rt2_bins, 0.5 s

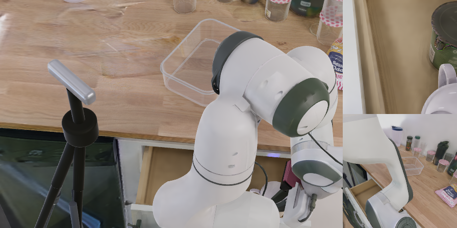R 214 -169 -106, 11 47 -88, 97 -24 0, 22. Camera -571 47 1235, 63 5 -78, 7 -100 0

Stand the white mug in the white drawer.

0 126 121 149 128 128 128 187
